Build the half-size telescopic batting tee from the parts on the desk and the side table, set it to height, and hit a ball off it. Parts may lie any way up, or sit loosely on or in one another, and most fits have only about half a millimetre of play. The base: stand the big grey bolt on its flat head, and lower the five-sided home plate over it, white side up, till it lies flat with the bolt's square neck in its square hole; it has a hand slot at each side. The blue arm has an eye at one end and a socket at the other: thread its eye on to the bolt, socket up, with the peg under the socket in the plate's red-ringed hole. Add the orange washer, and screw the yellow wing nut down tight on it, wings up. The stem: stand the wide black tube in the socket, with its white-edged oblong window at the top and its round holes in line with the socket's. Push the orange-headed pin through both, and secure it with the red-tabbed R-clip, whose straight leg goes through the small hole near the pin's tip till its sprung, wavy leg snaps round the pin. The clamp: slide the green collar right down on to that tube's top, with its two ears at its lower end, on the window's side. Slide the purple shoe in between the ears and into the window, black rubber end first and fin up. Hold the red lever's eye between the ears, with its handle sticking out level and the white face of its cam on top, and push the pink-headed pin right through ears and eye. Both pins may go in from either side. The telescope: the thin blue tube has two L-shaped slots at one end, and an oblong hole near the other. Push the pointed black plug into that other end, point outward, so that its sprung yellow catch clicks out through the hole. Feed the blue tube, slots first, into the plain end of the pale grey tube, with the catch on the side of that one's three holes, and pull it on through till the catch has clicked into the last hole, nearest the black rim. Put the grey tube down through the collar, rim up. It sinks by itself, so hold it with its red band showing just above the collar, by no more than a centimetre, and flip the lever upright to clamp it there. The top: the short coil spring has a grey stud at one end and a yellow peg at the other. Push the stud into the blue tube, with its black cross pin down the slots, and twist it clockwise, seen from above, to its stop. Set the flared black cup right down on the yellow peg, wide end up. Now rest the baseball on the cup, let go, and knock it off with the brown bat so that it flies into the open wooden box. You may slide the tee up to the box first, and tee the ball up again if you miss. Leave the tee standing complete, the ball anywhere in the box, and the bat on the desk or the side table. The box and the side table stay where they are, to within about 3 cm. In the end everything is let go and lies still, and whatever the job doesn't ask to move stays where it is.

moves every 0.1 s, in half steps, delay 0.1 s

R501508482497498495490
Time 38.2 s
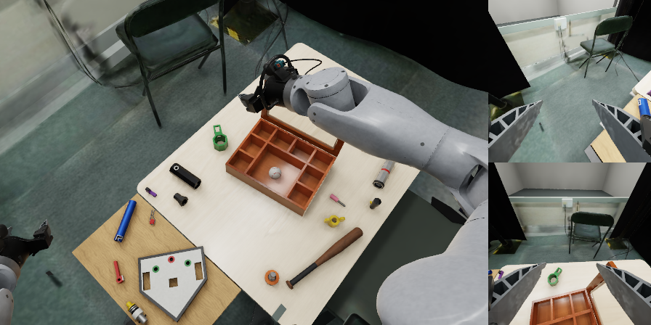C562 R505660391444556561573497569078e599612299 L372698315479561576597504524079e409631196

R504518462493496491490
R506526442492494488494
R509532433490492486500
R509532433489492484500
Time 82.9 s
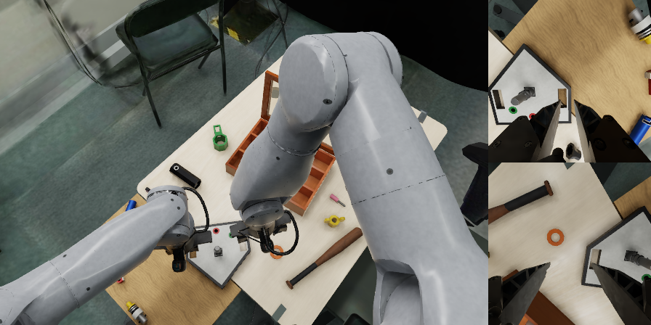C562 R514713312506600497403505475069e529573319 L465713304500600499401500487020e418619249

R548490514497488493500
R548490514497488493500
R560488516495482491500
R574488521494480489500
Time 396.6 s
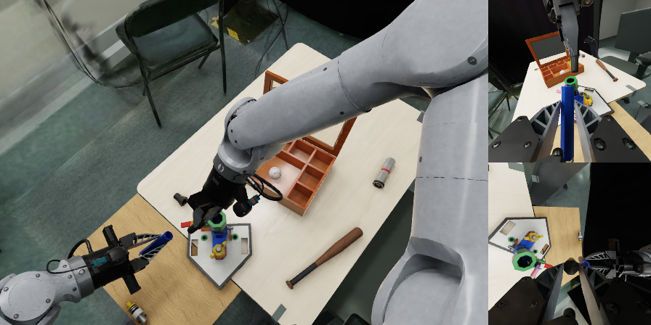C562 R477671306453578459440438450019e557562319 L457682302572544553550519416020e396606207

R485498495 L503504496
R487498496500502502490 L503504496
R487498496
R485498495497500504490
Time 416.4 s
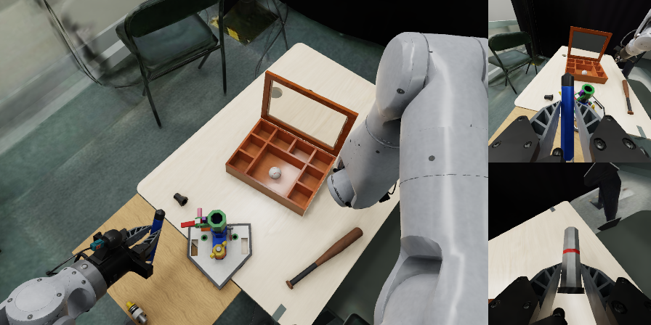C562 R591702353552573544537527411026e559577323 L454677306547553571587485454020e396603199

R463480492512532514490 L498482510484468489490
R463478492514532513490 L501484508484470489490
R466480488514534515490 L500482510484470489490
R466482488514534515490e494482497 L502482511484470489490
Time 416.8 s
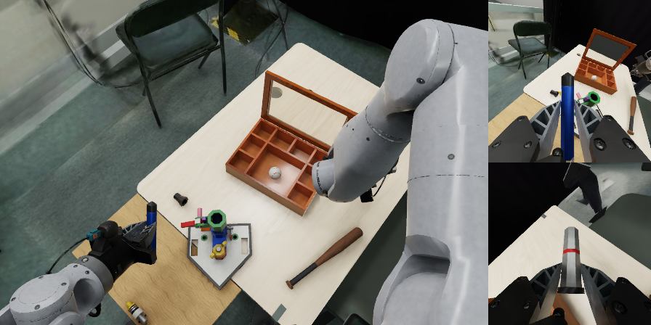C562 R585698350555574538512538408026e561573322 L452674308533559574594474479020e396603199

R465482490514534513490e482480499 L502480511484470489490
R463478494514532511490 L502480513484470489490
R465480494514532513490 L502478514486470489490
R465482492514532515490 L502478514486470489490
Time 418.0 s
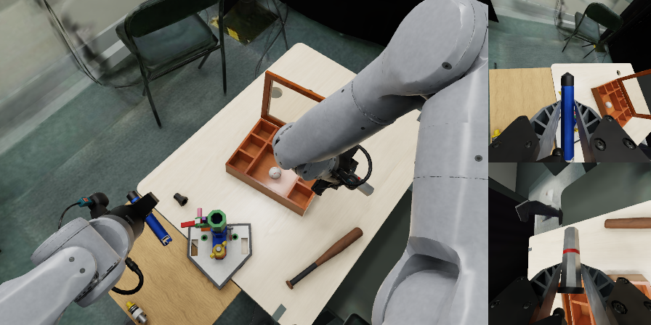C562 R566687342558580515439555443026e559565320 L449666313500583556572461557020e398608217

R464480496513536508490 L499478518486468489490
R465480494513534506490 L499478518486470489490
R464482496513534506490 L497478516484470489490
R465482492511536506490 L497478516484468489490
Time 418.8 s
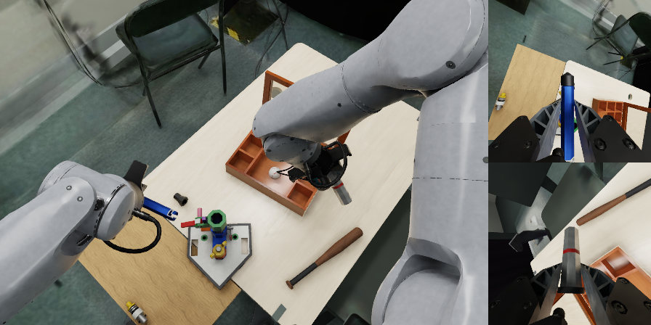C562 R555681337556583499418555484026e557562319 L448661317493593536537469588020e401604233

R486492500504512503490 L501492508495490495490
R488494500504510503490 L499492508496492497490e500468514
R488494498504512503490 L499492504494490497490e501462516
R486492498504514503490 L494488509496490499490
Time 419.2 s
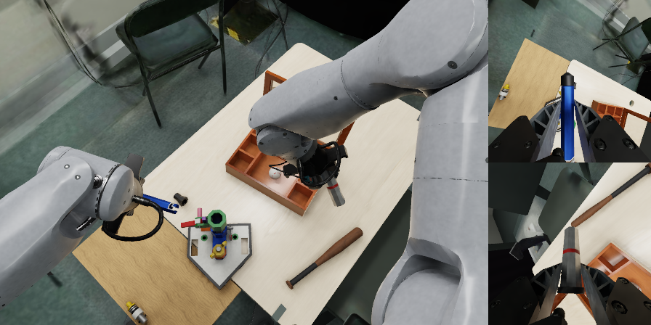C562 R552679336554584496416554494026e556562319 L448660318493595530528473592020e402601237

R486492498504516501490 L499492508494488497490
R486494500504516501490 L499494506492488497490
R490496500502508500490 L499492506496492497490
R496500501 L501494504
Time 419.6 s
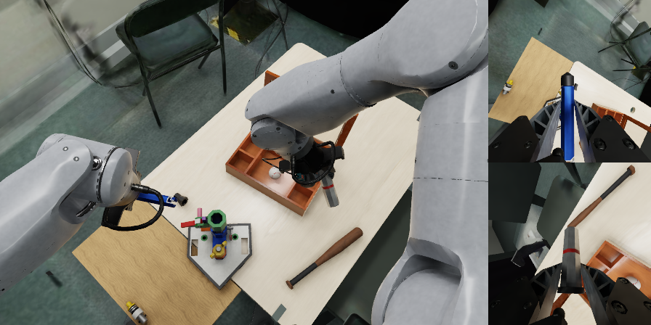C562 R550678336553585492415553504026e556561319 L447659318493597525520477595020e403598239

Le498486502
Le498486502
L498496502
hold
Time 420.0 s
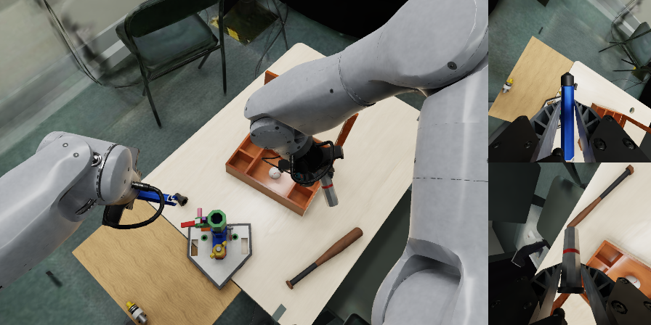C562 R549678336553584492415553504026e556562319 L447658319493597525519477595020e403597240

R487494494504518503490 L497496504498494498490
R474486487506534503490 L497494506494488497490
R467482490508538503490 L499494506496492497490
R467482492508536503490 L503494505
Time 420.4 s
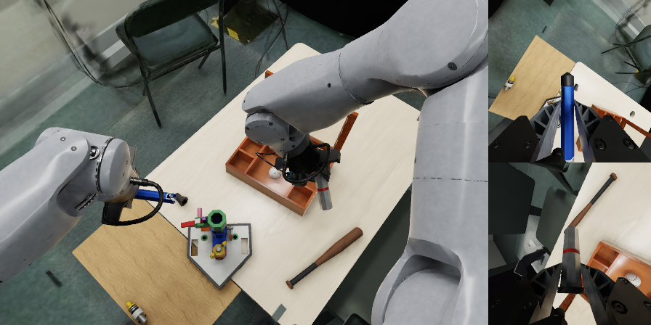C562 R546676334550585486417552519026e556562319 L446658319493597522515479597020e403597241

R467482492506538503490 L502496502
R467482492504538503490
R467482492504538503490
R467484490502538502490e492490497
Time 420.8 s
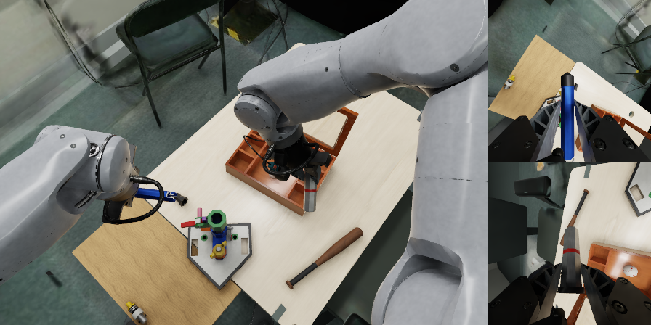C562 R539673331544587475425550543026e556561319 L447658319493597522514479597020e404597241

R467484490502538502490e490488496
R468482495502538502490
R467480492500538502490
R467482490498538502490
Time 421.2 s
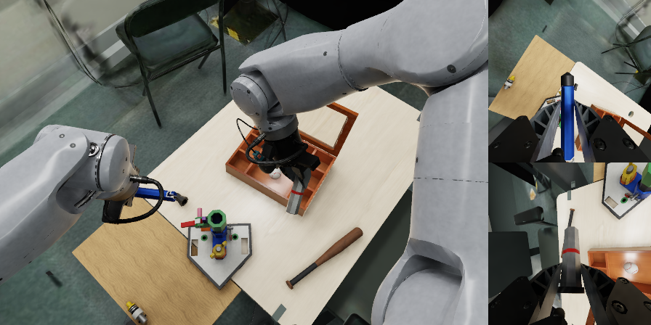C562 R532670328534587464439549562026e556560318 L447658319494597522514479597020e404596241

R465482490495538503490
R467484490493538503490
R467486490493538503490e500498498
R467486488491538503490e500496498
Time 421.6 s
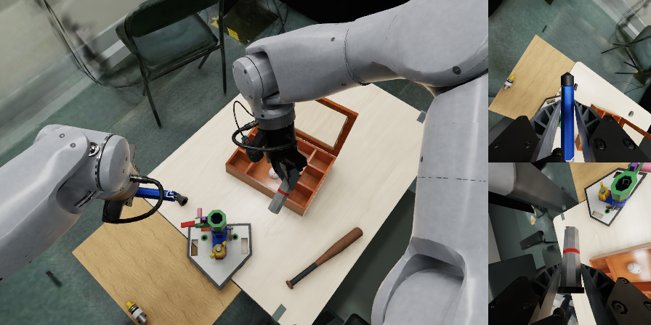C562 R525666325520586453457551575026e558561319 L447657319494597522514479597020e404596241

R471484491492536501490
R469482491489536502490
R467484488489538504490
R467486488489538504490
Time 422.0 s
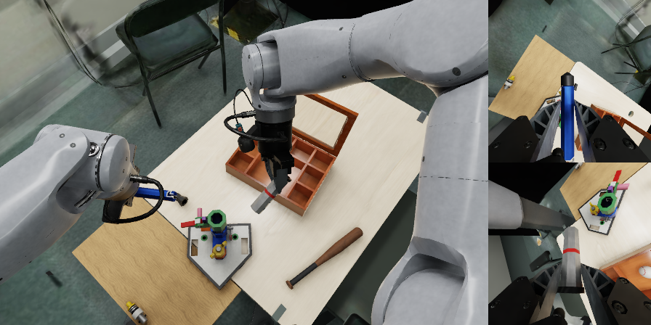C562 R518662322505582443478556579026e559561318 L447657319494597522514479597020e404596241

R469486489487536504490
R467486488487536504490
R467488488485536504490
R468486486485536506490
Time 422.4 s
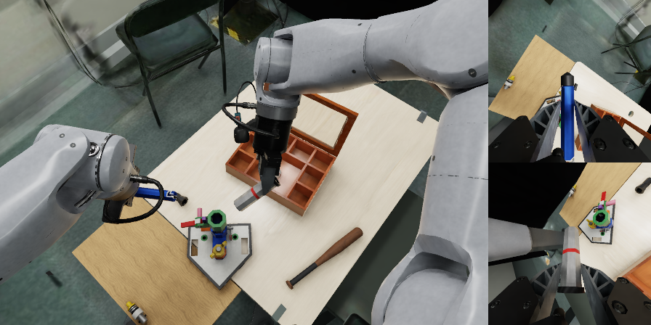C562 R511659320486576437497563577026e564563318 L447657319494597522514479597020e404596241

R470488487483536505490
R470486485483534507490
R468488484480532509490
R468488484480532509490
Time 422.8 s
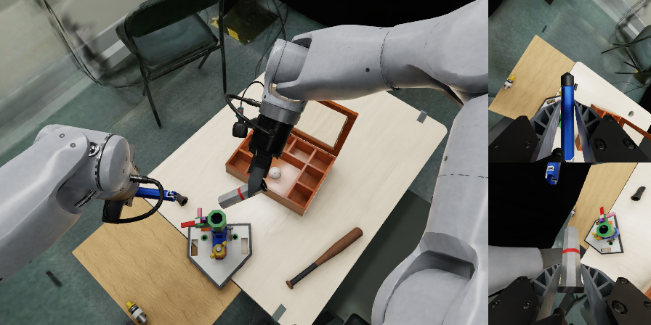C562 R503656317467567434513572568026e570566318 L447657319494597522514479597020e404596241

R470492487478532508490
R470490485478530510490
R470492485476530510490 Le500490502
R470490485476528512490e517516497 Le500490502
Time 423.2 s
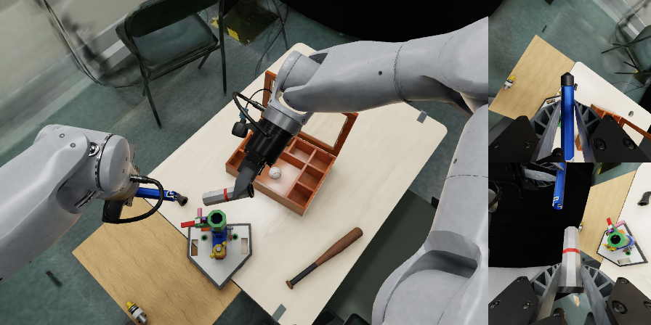C562 R496654315447554435521583552026e576570317 L447657319494597522514479597020e404596241

R472492485476528512490e514516498
R476494486478524510490
R486498487485516508490
R487498492489514506490
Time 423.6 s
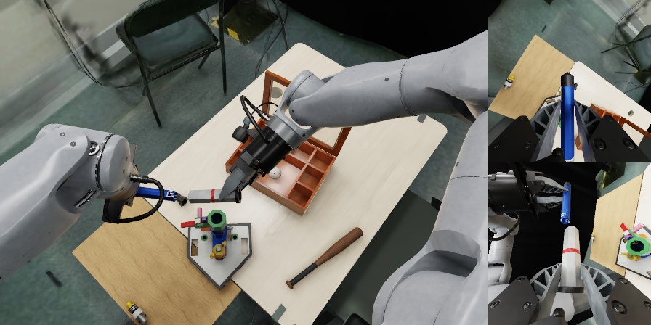C562 R490652313432539438522591534026e579574317 L447657319494597522514479597020e404595241

R485496493489514506490
R487496492489512506490
R487498492489510506490
R493498495493506503490
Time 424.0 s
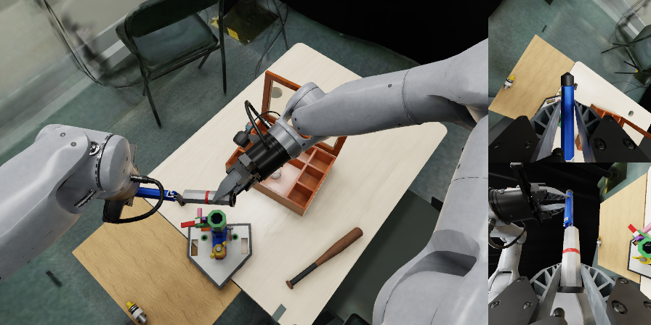C562 R487651312425531442521595525026e581576317 L447657319494597522514479597020e404595241

R493498495493508503490
R489496496493510505490
R493498495493508503490
R497500495
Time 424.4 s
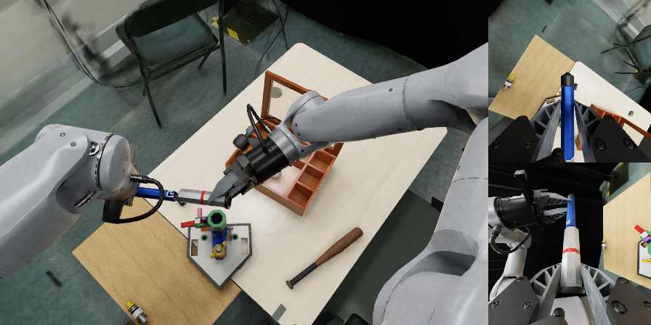C562 R485650311421527445519596519026e582577316 L447657319494597522514479597020e404595241

hold
hold
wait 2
L504500501
L510500502
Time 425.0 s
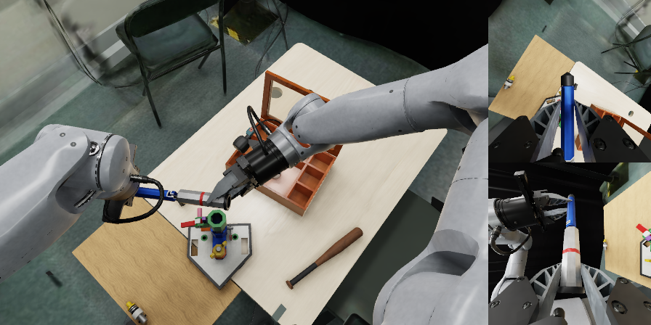C562 R485650310420526446519596518026e582578316 L447657319494597522514479597020e404595241

L512500502
L512500500
L506500499
L504500499
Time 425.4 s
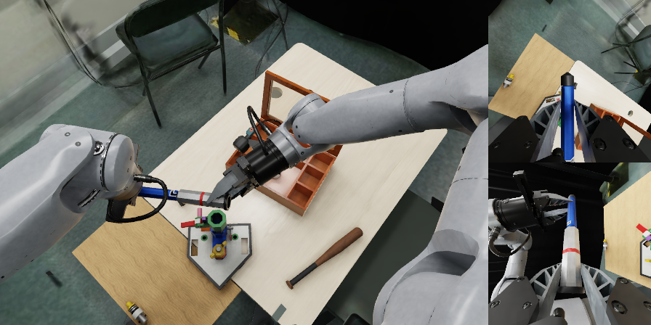C562 R485650310420526446519596518026e582578316 L448658320494597522514479597020e404595242

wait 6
L502498500
L504498501
L506498499
L506498499
L506500499
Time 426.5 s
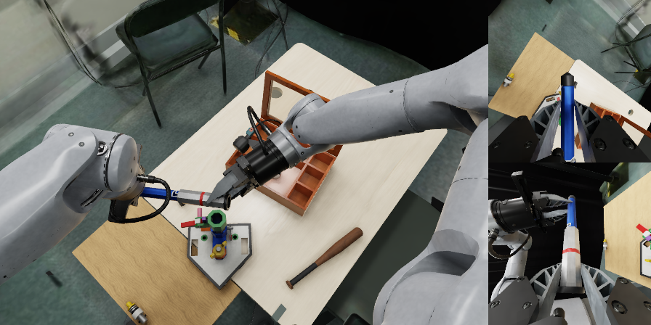C562 R485650310420526446519596518026e582578316 L449657319494597522514479597020e404595243

L506500499
L506500499
L506498499
L504498499
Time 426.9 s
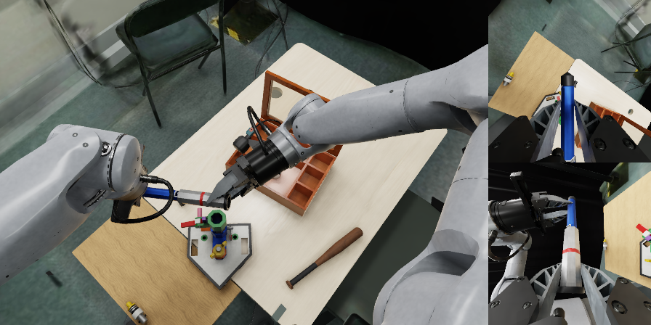C562 R485650310420526446520596518026e582578316 L451657319494597522514479597020e405595243

hold
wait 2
L508500499
L515498496
L521498495
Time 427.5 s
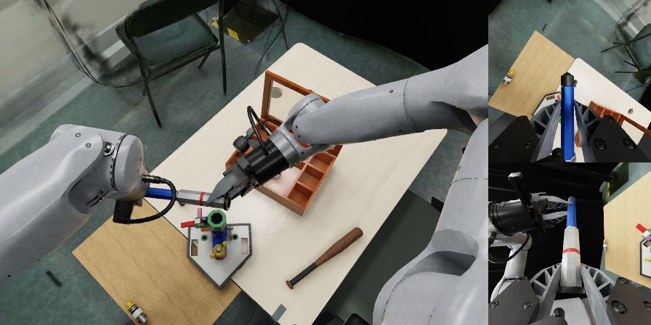C562 R485650310420526446519596518026e582578316 L452657319494597522514479597020e405595244

L523496496
L527496495
L529496495
L529496495
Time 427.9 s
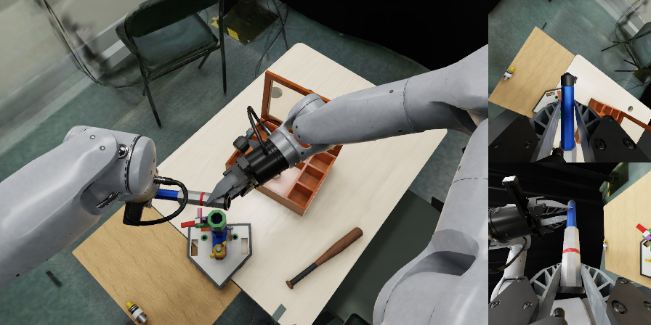C562 R485650310420526446519596518026e582578316 L457656318494597522514479597020e406595246

L529496495
L519496497
L517498497
L517498497
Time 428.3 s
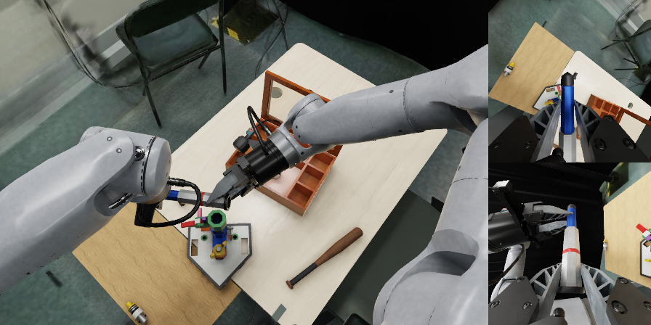C562 R485650310420526446519596518026e582578316 L461655317494597522514479597020e408594248

L519498497
L513498498
L511498498
L513498498
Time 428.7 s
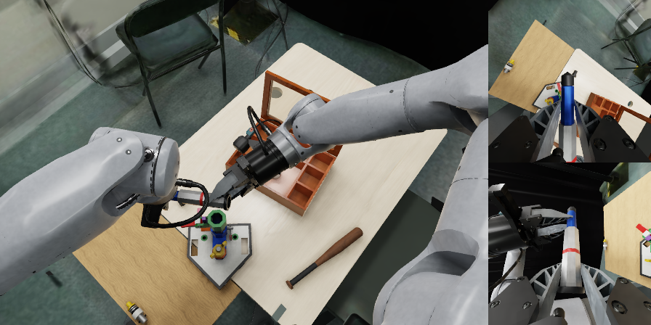C562 R485650310420526446519596518026e582578316 L464655316494597522514479597020e409594250

L514498498
L513498498
L508498499
hold
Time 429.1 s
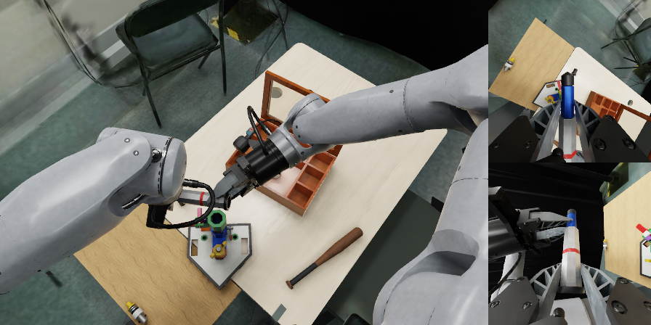C562 R485650310420526446519596518026e582578316 L467654316494597522514479597020e410594251

hold
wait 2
L500500500498500500520
L500500500498500500520
L500500500500500500517
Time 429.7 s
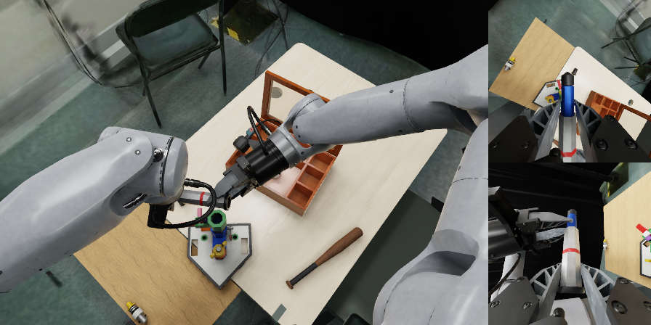C562 R485650310420526446519596518026e582578316 L467654316494597522514479597028e410593251

hold
hold
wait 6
L486502502
L473504505
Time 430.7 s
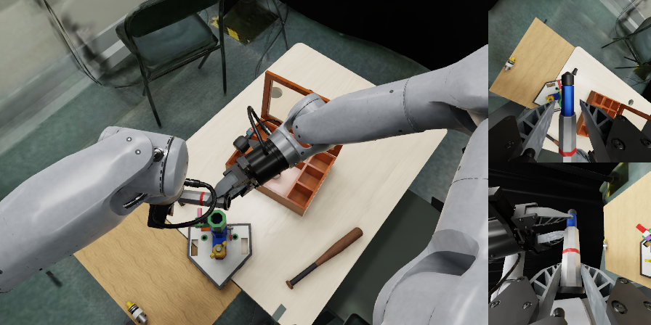C562 R485650310420526446519596518026e582578316 L467654316494597522514479597038e410593251

L468506507
L475506506
L479506503
L487504502
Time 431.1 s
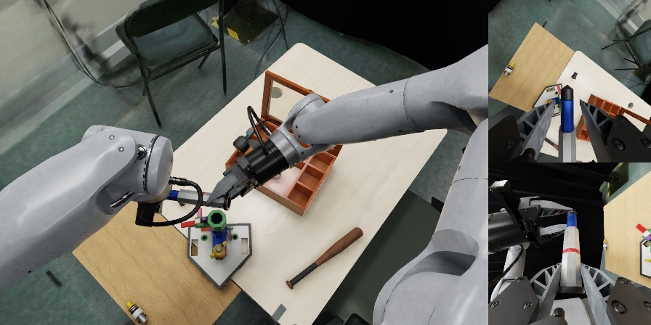C562 R485650310420526446519596518026e582578316 L461655317493597522514479597038e408594248

L487504502
L487502504
L485504504
L485504504
